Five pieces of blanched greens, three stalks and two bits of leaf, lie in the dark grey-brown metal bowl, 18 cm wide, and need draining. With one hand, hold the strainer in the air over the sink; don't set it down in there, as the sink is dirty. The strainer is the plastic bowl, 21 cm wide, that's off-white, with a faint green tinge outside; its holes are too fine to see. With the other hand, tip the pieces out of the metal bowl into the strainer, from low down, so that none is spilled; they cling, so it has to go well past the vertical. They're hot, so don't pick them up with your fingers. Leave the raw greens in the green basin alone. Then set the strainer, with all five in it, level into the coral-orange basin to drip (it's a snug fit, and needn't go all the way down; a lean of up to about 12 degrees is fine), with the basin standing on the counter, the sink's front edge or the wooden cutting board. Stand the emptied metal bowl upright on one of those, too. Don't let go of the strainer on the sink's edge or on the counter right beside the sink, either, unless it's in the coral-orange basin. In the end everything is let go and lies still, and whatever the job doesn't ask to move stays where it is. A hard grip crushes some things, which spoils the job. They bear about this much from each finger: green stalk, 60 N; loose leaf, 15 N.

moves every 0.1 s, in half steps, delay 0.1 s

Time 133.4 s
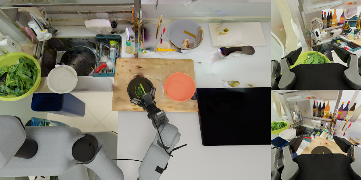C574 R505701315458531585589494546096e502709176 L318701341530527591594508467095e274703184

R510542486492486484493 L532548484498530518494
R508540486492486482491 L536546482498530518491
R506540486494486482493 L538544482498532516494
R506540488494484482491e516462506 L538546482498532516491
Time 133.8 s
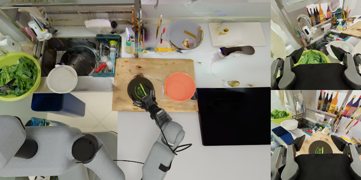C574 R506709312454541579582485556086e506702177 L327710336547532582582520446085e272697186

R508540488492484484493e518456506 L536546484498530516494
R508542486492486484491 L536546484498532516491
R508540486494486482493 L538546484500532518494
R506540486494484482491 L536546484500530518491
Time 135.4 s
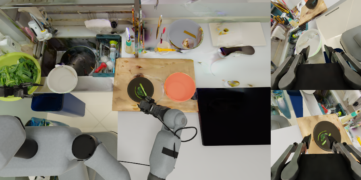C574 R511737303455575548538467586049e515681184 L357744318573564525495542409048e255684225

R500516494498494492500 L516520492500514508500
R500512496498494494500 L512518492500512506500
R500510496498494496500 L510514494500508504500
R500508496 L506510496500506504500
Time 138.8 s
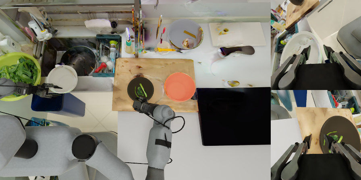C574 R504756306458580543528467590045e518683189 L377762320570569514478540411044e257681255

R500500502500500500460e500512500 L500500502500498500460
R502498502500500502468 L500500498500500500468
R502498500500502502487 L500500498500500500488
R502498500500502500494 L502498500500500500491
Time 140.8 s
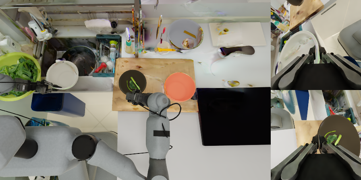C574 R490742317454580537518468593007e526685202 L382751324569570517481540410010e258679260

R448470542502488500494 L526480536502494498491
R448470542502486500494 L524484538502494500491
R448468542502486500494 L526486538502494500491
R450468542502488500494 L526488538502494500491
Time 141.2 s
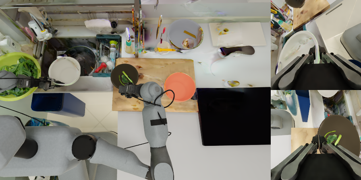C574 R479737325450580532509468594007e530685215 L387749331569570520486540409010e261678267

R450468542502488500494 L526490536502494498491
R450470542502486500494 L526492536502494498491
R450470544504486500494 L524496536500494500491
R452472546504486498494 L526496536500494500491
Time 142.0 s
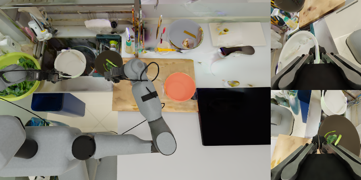C574 R459728344450583526483462591007e533683247 L398748344567569526493541409010e268676282

R458486558520472484494 L526498538500494500491
R458488560520472484494 L528496538502494500491
R460488558520474484494 L526496536502492500491
R460488558520474484494 L526496536502492500491
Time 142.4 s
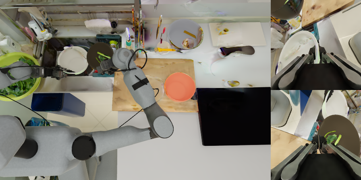C574 R450726357455585528460454579007e530682264 L403748351565570529498540409010e273677289

R460488558518474484494 L526496536500494498491
R460488558518472482494 L526496536500494498491
R460490558518472482494 L518496532e522486522
R460490558518474484494e466462556 L514496520e516482516
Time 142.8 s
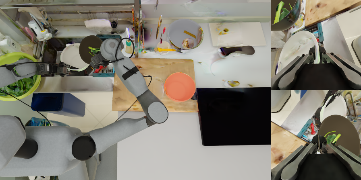C574 R441724369461587531439451562007e524678278 L408748357565569531502540408010e277676294

R460490556518474484494e466456550 L504498514
R466490558520474482494 L500498508
R462490556518474482494 L500496504
R466492550516478484494 L502496504
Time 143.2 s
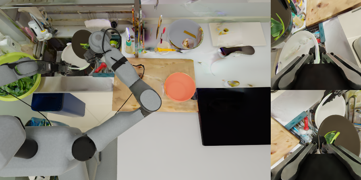C574 R433722380466587535422453542007e517672289 L408748358564570532501540408010e279675295

R474492536512484490494e474470524 L502496504
R482494528508488494494e480468516 L502496504
R486494528508488492494 Le504484500
R484494526508490492494 Le504482500
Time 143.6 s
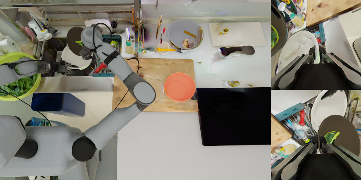C574 R428721387469587538415456530007e511668295 L409748358565569532502540409010e279674295

R486494520506492494494
R488494516506492496494
R492496512504494498494e492482502
R492496510504496498494e492478500
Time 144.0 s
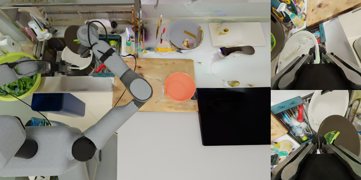C574 R425721390469587539412458524007e509666297 L409748359565569532502541409010e279673296

R496496510504496498494
R492494510504496498494
R492496510504496498494 Le502486500
R492496510502494498494 Le504484500
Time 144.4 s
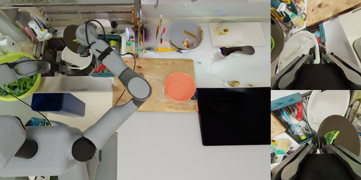C574 R424720391470586540411460521007e507664298 L409748359565569532502540409010e279672296

R496496506
R498498504
hold
hold
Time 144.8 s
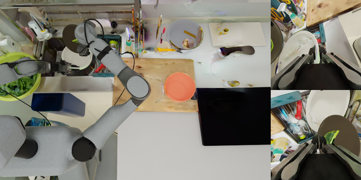C574 R423720392470587540410460519007e507664298 L408748359564569532502541409010e280671296

R500496502506498498494
R500496506512496496494
R498494508520488492494
R498492510528484488494
R496494506532484486494
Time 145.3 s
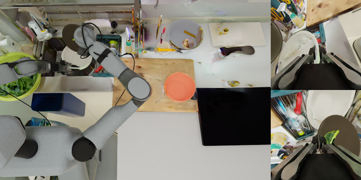C574 R424718395473582551407464507007e509664297 L409748359565569532502541409010e280671296

R494494504532484486494
R492498502530482488494
R492500502530484488494
R494500500532486488494
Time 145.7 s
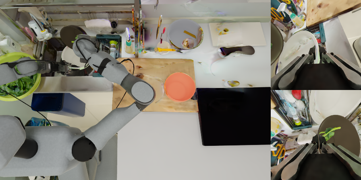C574 R423716397474570567404475489007e513667293 L409748359565569532502541409010e280671296

R490498498532486488494
R490498496532486488494
R490496496532486488494
R492498490532488490494
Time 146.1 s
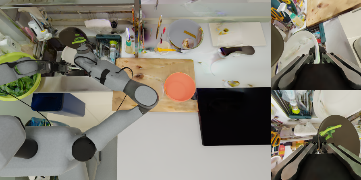C574 R422714397473554580404489475007e516670289 L409748359565569532502541409010e280671296

R490496488532488492494
R490498484532488492494
R492498484534488492494
R494502480534490492494
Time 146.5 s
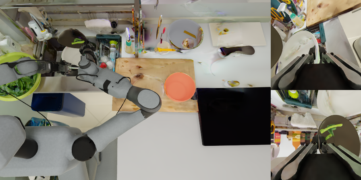C574 R421711395469533589406504466007e520674285 L409748359565569532502541409010e280671296

R494506478534490494494
R496508476534490494494
R500512476532492496494
R502512476532494498494
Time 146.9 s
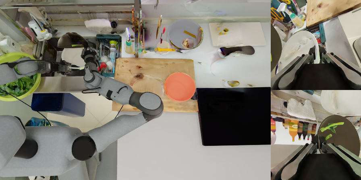C574 R420710390464509593409518463007e522679282 L409748359565569532502541409010e280671296

R504514480530494498494
R504518488518496498494
R508516494514498500494
R504504492518498500494
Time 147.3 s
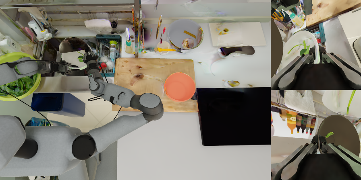C574 R420711386461492592410526464007e522683282 L408748359564570532502540409010e280671296

R504512490518498500494e492506514
R504512492514498500494e492502514
R504512494512498500494
R504504494514498500494
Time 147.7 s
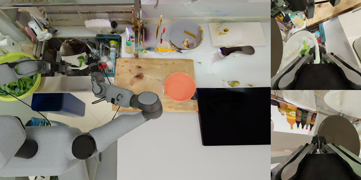C574 R421712384459481589411530466007e521685283 L408748359564570532502540409010e280671296

R502508496508498500494
R504506500
hold
hold
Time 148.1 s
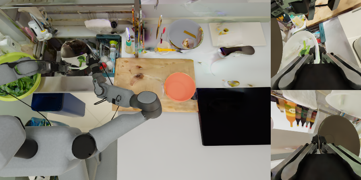C574 R421714384458478588411532466007e521686284 L408748359564570532502540409010e280671296

hold
R498498502492502500494
R498494504486502500494
R492476508478502502494
R492468512470506502494
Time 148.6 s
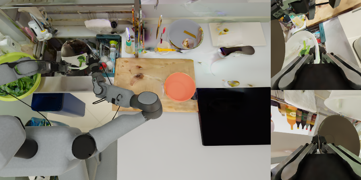C574 R422716386461490591411527464007e522683282 L408748359564569532502540409010e280671296

R494460510470506504494
R498462510468504504494
R512472512466506504494
R520470512470506506494
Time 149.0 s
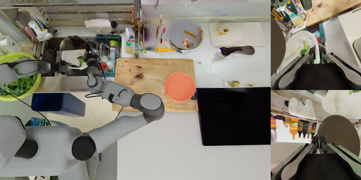C574 R423712389465514593408515463007e523677279 L408748359564569532502540409010e280671296

R530480512470506508494
R538486514468508508494
R546488510468512508494
R546486506472514512494
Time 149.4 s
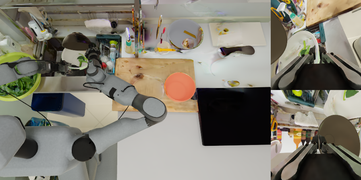C574 R430712391469537588406500467007e525674275 L408748359564569532502540409010e280671296

R550492492476516518494
R552498482478520520494
R552504468482522522494
R546502460486522524494
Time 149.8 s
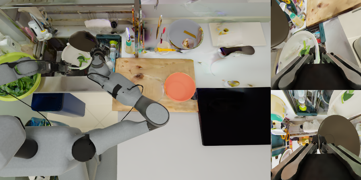C574 R441713388475548584403482482007e528674268 L408748359564569532502540409010e280671296

R546508456486524526494
R544506456488522526494
R546508456488522526494
R546508454488524526494
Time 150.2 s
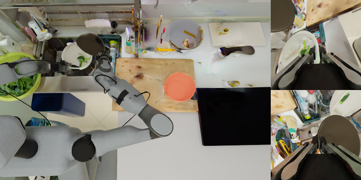C574 R452717379480553582407462502007e531678257 L409748359564569532502540409010e280671296

R544508454488524526494
R544506456488522526494
R546506456486522526494
R548506458486524526494
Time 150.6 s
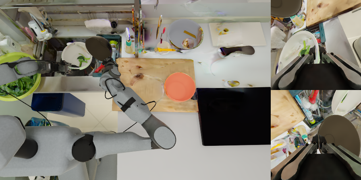C574 R463720370484559579419447523007e533683245 L409748359564569532502540409010e280671296

R548506458488524526494
R548508456488524526494
R548510456488524526494
R546508458488522526494
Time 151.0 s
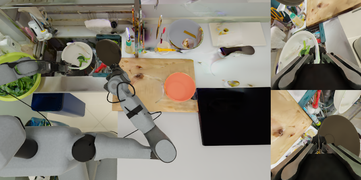C574 R474724361486564575436436543007e533688232 L409748359564569532502540409010e280671296

R548508462488522526494
R550508466488524526494
R552510476486526526494
R550512484486526526494
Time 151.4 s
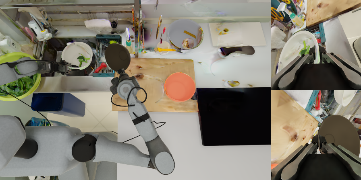C574 R485728353485570570458431559007e532692222 L409748359564569532502540409010e280671296

R552512496488524526494
R552514502488524526494
R554518504486526526494
R552520504484526526494
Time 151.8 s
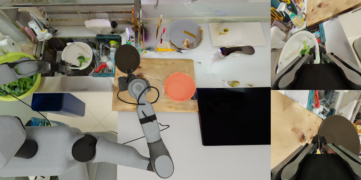C574 R495732352483573566483432571007e531694220 L409748359564569532502540409010e280671296

R552518506486524526494
R552518508486524526494
R554520506484526526494
R552520506486524526494
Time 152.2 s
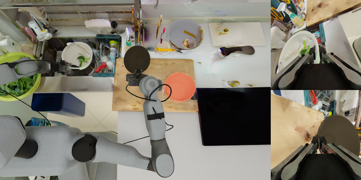C574 R506737352480577560509440580007e531693221 L409748359564569532502540409010e280671296

R552520506486524526494
R552520506484526526494
R552520506486524526494
R552522506486524526494
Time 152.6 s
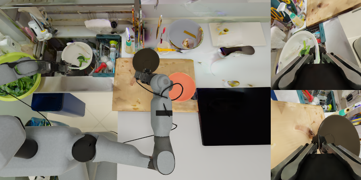C574 R515742352475579556534453582007e532692223 L409748359564569532502540409010e280671296

R550534504486524524494
R540538504488518518494
R530532502492512512494
R514528502496506506494
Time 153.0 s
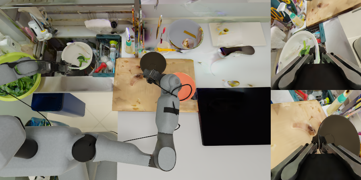C574 R523749352471580553550466579007e533691225 L409748359564569532502540409010e280671296

R504526502
R498524500
R498518500
R498516500
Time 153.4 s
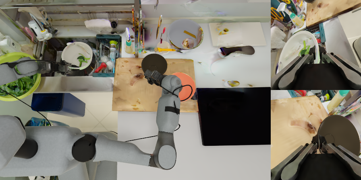C574 R524753352471580553551467579007e533690226 L409748359564569532502540409010e280671296

R498512500
R498506500
R498506502
R498508502
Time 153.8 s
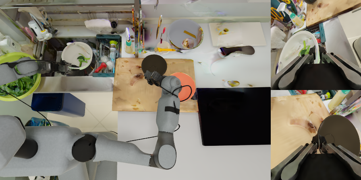C574 R524755352471580553551466579007e533690226 L409748359564569532502540409010e280671296

R498512500
R498508500
R498504500
hold
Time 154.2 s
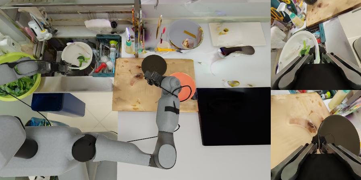C574 R524757352471580553551466579007e533690226 L409748359564569532502540409010e280671296

hold
hold
hold
R498500500500500500517
R498496500500500500517
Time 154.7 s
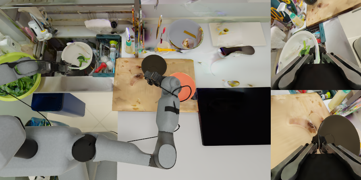C574 R524757352471580553551466579008e533690226 L409748359564569532502540409010e280671296

R502484494500500500520
R506472490500500500511
R512450488502502500516
R514436486502502500512
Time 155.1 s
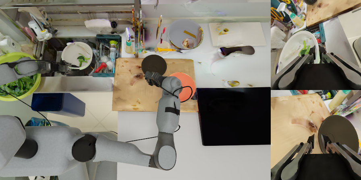C574 R525753350470580552551468580031e532691225 L409748359564569532502540409010e280671296

R512428490504500500511
R510428492504500500505
R518436482502504502500
R526444474500508502500
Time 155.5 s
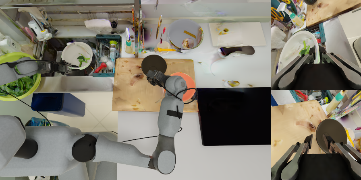C574 R527740346470580552552468579041e532693222 L409748359564569532502540409010e280671296

R538464464498512504500
R542478458498514504500
R546488452498516504500e490496458
R544488452498514506500e490488458
